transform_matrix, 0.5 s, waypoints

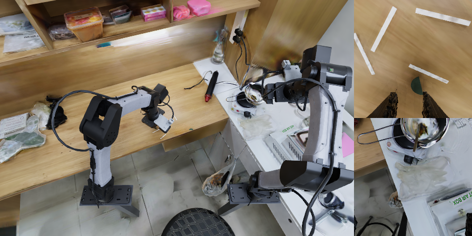R 276 -361 308, 45 -1 -89, -1 -100 1, 94. L 330 121 30, 5 -1 -100, -82 57 -5, 24. Camera -162 17 857, 54 -1 -84, -1 -100 0
right matrix: 0.892 -0.006 0.452 0.276 -0.001 -1.000 -0.011 -0.361 0.452 0.009 -0.892 0.308; gripper: 0.094
left matrix: -0.574 -0.817 0.051 0.330 -0.819 0.574 -0.013 0.121 -0.019 -0.049 -0.999 0.030; gripper: 0.024

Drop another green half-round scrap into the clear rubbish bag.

right matrix: 0.892 -0.006 0.452 0.275 -0.001 -1.000 -0.011 -0.361 0.452 0.009 -0.892 0.308
left matrix: -0.586 -0.810 0.008 0.327 -0.810 0.586 0.001 0.126 -0.006 -0.006 -1.000 0.012; gripper: 0.025
